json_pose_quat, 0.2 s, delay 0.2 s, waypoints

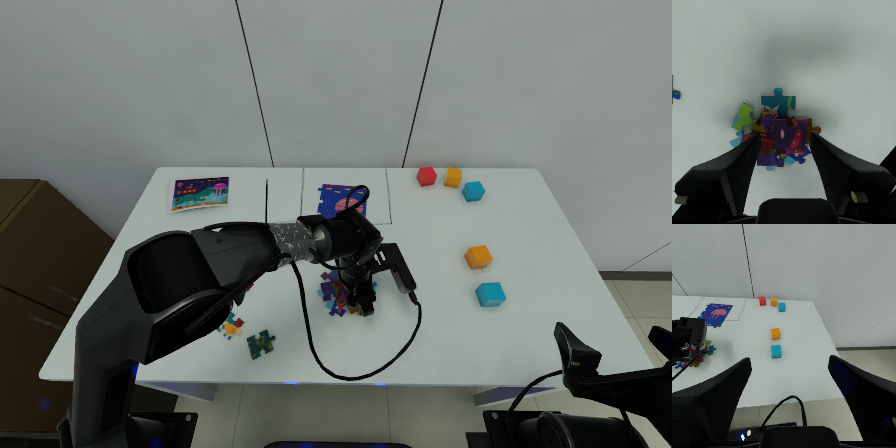R 106 -334 251, 84 -15 -51, -10 -99 13, 100. L 268 -34 31, 0 0 -100, -96 -27 0, 63. Camera 9 0 617, 60 1 -80, 0 -100 -1
{"right": {"position": [0.106, -0.334, 0.251], "rotation": [0.083, 0.870, -0.011, 0.487], "gripper": 0.100}, "left": {"position": [0.268, -0.034, 0.031], "rotation": [0.002, -0.797, 0.605, -0.001], "gripper": 0.063}}

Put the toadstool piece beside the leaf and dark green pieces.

{"left": {"position": [0.266, -0.033, 0.023], "rotation": [0.003, -0.800, 0.600, 0.003]}}
